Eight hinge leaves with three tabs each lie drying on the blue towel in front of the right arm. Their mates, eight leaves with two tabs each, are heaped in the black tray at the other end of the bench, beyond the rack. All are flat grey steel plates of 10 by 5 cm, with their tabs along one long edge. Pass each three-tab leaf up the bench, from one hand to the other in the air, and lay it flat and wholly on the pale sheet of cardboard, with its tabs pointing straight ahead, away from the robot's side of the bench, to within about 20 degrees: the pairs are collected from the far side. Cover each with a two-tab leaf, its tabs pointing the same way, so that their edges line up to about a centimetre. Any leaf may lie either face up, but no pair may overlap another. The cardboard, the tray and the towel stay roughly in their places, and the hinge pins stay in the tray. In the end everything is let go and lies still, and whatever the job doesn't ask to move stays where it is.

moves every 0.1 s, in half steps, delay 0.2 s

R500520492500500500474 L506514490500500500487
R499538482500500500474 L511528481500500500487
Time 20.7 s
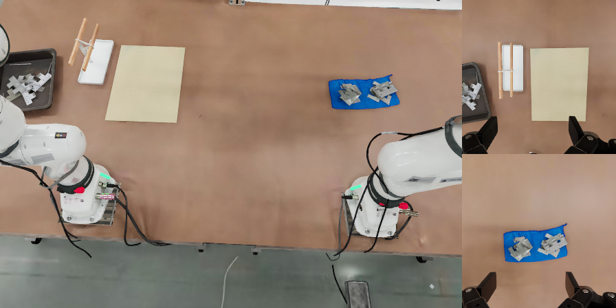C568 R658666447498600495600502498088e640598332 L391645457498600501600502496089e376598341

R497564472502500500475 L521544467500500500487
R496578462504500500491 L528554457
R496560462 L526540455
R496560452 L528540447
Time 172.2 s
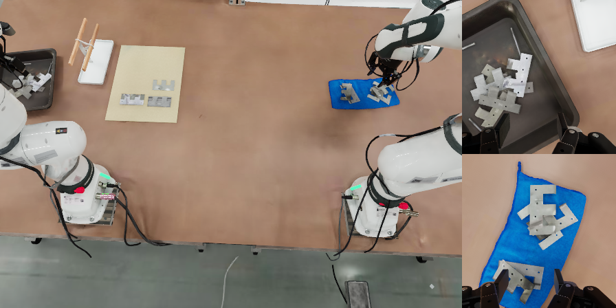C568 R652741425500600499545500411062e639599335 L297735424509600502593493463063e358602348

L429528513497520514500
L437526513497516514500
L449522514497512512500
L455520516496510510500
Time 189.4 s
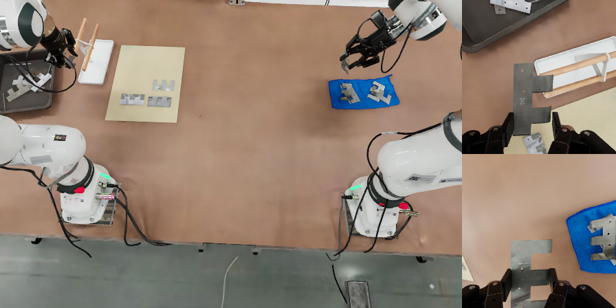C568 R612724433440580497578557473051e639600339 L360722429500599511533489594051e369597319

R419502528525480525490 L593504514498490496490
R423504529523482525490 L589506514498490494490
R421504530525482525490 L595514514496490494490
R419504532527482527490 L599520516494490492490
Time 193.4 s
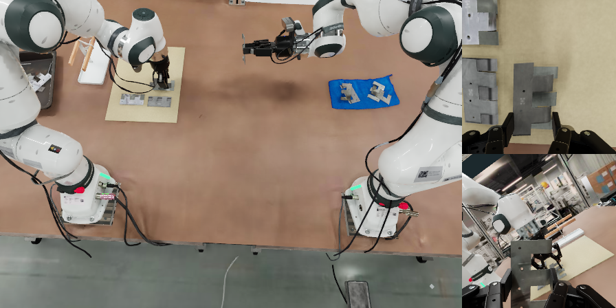C568 R514713439400506497501553585051e624621370 L437762434501600500500500600051e391611367

R474506541511512514490 L523532517
R480508541509512512490 L523532517
R486508541506512510490 L521530517
R490508540504512510490 L521530515
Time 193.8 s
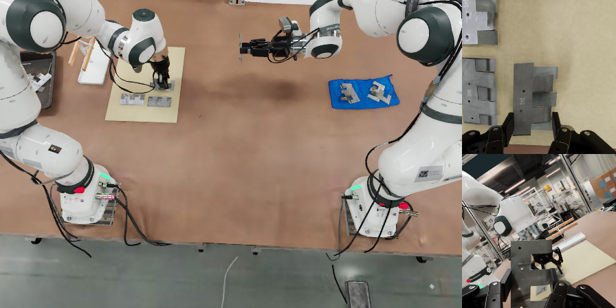C568 R512712439400504497500550587051e624622371 L437762434501600500500500600051e392611367

R492508540504512510490 L521528515
R492508538504512510490 L521528515
R492508538504512508490 L521528515
R492508538504512508490 L521528515
R492508538504512508490 L521528515
R492508538504512508490 L519528513
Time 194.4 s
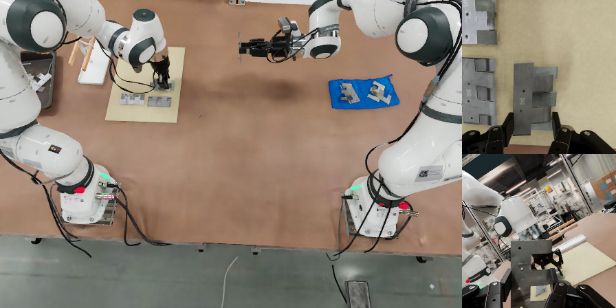C568 R512712439400504497499550587051e623622372 L437762435502600501499499600051e392612368

R492508538504512508490 L512524507
R492508538504512508490 L508516504
R494512534502510506490 L504508502
R497512524502506504490
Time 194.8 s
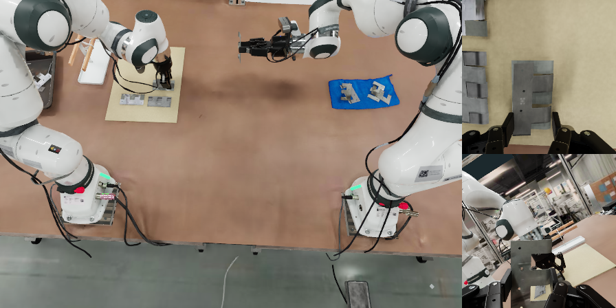C568 R511712442400501500501549587051e623623373 L439766436502600500499500600051e393614370

R499508516
R503502512
R502496508
R504494506
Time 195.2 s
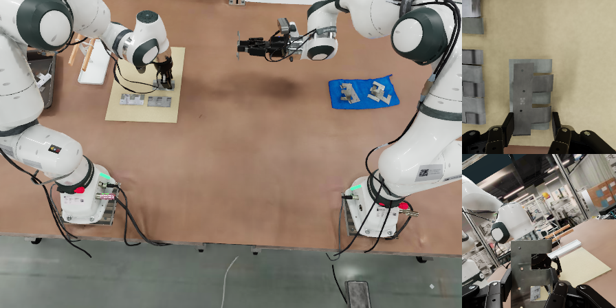C568 R510714444400500501501548588051e623625374 L439766437502600500499500600051e393614371

R504496504
R504496504
R504498504
R504498504
R504498502
R504498502
R504498502
R504498502
R504498502
R504498502
hold
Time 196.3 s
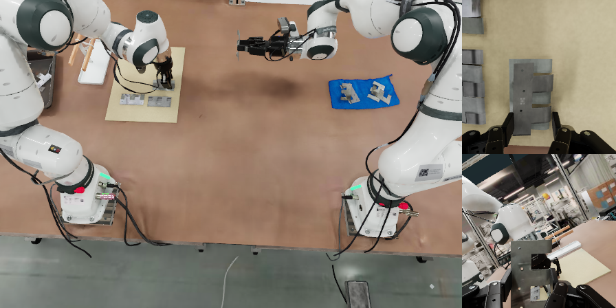C568 R511713444400500502501548588051e623626374 L439766437502600500499500600051e393614371

hold
hold
hold
hold
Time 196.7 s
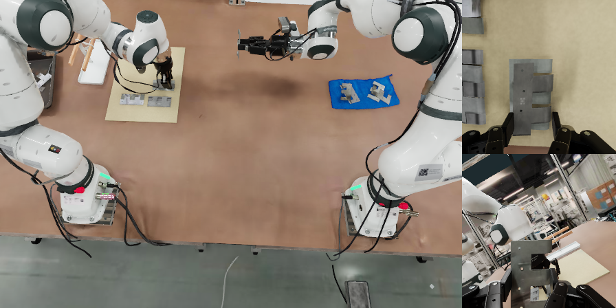C568 R511713445400500502502548588051e624626375 L439766437502600500499500600051e393614371

hold
hold
L500500496500500500525
L500500496500500500525
L500500496500500500525
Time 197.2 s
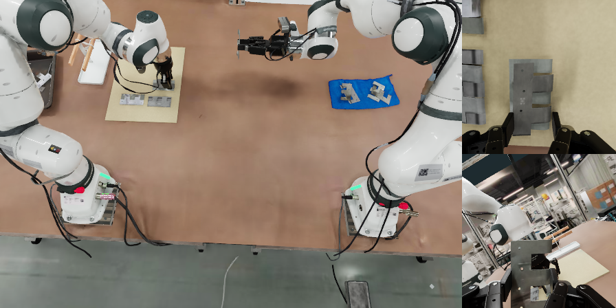C568 R511713445400500502502548588051e624626375 L439766437502600500499500600051e393614371

L500498498500500500517
hold
hold
hold
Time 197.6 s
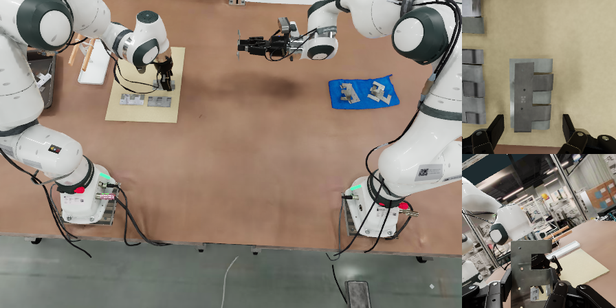C568 R511714444400500502502548588051e624625374 L439766436502600500499500600076e393614371

hold
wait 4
R484500501 L498478498
R470502501 L498456498
R448502502 L500434500499496484500
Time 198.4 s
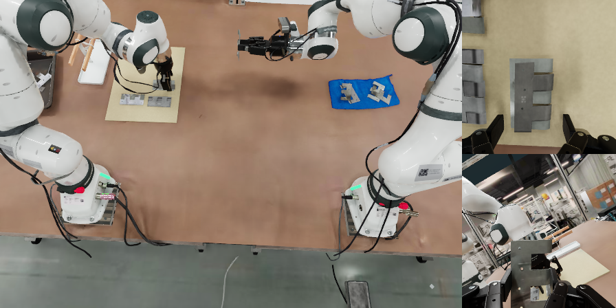C568 R511713444400500502502548588051e623625374 L439766436502600500499500600077e393614370

R430504503 L500416500499490468500
R410504506 L490408502498490458500
R398506511 L476408505500488454500
R389510517 L474412511500488454500
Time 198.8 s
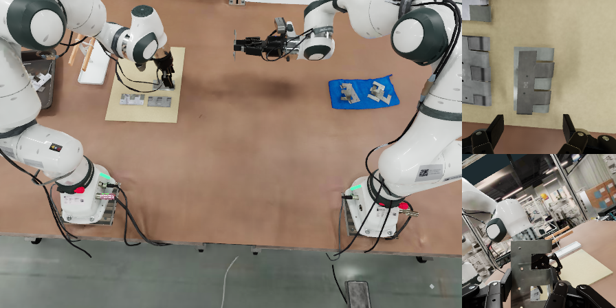C568 R503712443400501503503548588051e620626374 L443756437519598498493503600077e388610366

R385516521 L479416513502488454500
R387518523 L485420513500490454500
R391520525 L491420514498490452500
R399520527496500504490 L493418518496490452500
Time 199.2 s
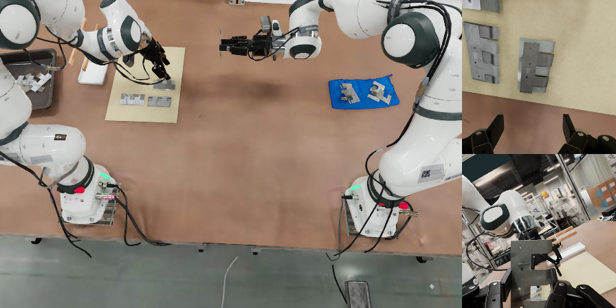C568 R490711442400502502503546589051e615628374 L441746439541591499487507599077e381606362

R403518528494500504490 L493416522494490452500
R411518528494500504490 L495412530494490450500
R415518528494502504490 L500410536496490448500
R423518525494502502490 L500410540496492448500
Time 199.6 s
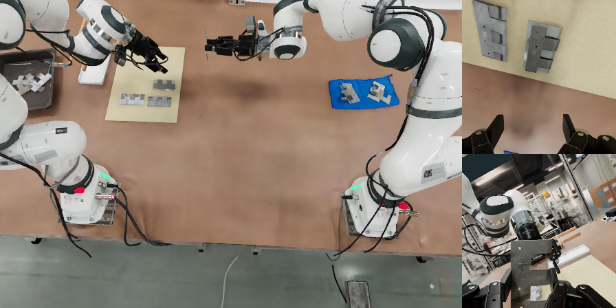C568 R478712442400501502502546589051e609633376 L441736439562578498483517597077e376604359

R427518523494500502490 L500412542496492448500
R435516523494500502490 L502414544494492448500
R441516523494500502490 L504416546492490448500
R455518522494500502490 L512422546492492446500
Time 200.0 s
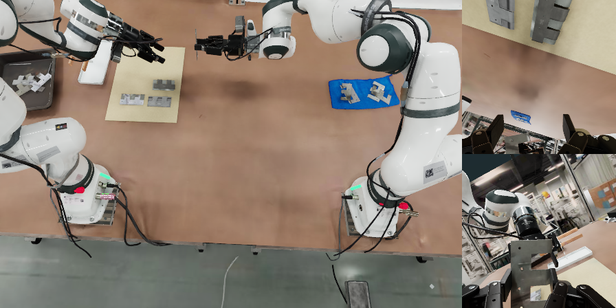C568 R469712443400501502502546589051e604638376 L442724442581559497484527595077e372604358

R469518519494500502490 L518430547492492444500
R479518519494500502490 L530440547490494444500
R483518519494500502490 L538448548490494444500
R485518517494500502490 L548458546490494444500
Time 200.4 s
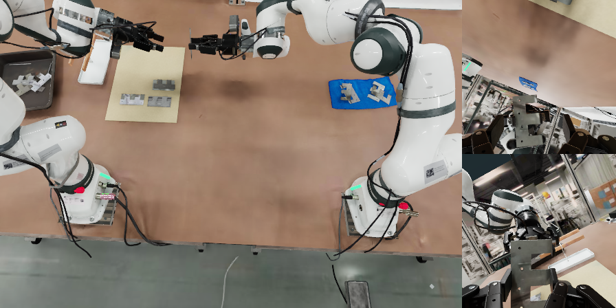C568 R465712443400501502502546589051e602640377 L446712445594534497489539591077e368606362

R485518515494500502490 L554466542489494442500
R485518515494500502490 L560478535492496452500
R485518515494500502490 L558488533494496462500
R485518515494500502490 L545492532497498474500
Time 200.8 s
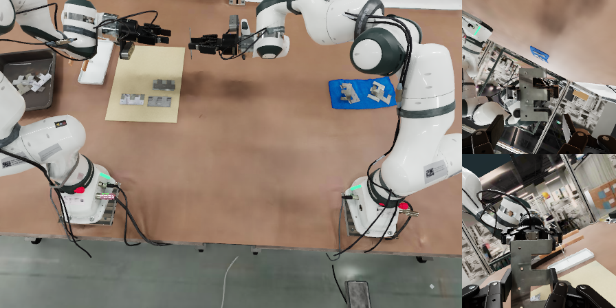C568 R465712444400501502502546589051e602640377 L454707447599510497498548588077e364612370

R485518515494500502490 L539492530501498482500
R485516515494500502490 L535492526504498490500
R485514515 L531492525506496492500
R486508511 L529494523506496496500
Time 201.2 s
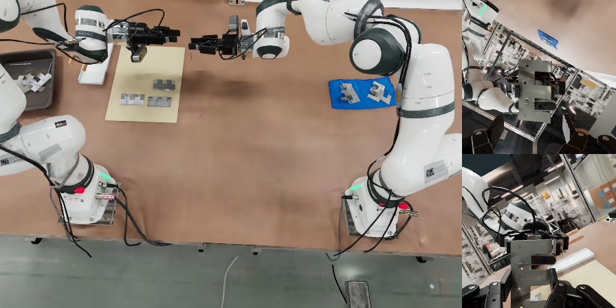C568 R465713444400500503502547588051e602641377 L461706448600502497502550587077e363615375

R488502509 L519498523506496496500
R490498506 L517502525504496498500
R492496506 L515506527504496498500
R492496506 L519506527504494498500
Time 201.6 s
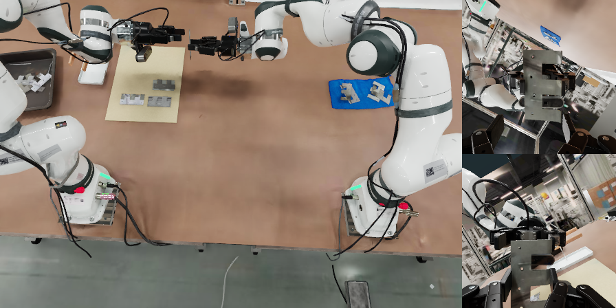C568 R464714445400500503502548588051e601643378 L464705447600501496503550587077e364616376

R494496504 L521506527504494498500
R494498504 L517506525504494500500
R496500502 L511506526506496500500
R496500502 L505506528506496500500
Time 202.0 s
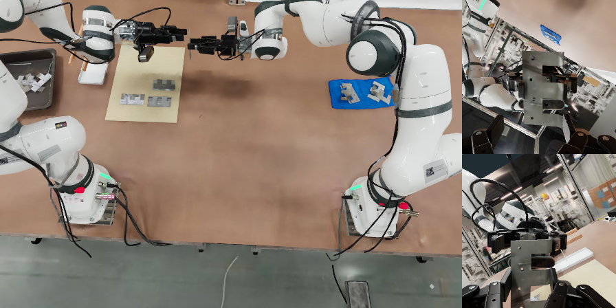C568 R464714445400500503502548588051e601643378 L466705447600501496503550586077e365616376

R496500502 L503506528506496500500
R496500502 L501506526506496500500
R496500502 L503508526504496498500
R496502500 L503508524504496498500
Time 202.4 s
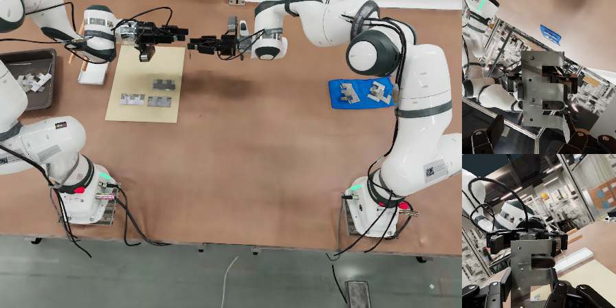C568 R464714445400500503502548588051e601643378 L467705448600501496503550587077e365616376

R496502500 L503508524504496498500
R498504498 L501506524506496500500
L501506526506496500500
L501506526506496500500
